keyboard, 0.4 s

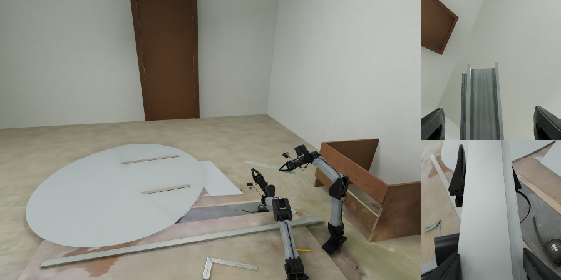R 499 808 1340, -88 48 5, 30 47 83, 44. L 311 841 1377, -54 -65 54, -26 -48 -84, 70. Camera 1242, 0 40 92, 100 0 0

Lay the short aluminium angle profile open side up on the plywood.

R> x11 L> w1 x1
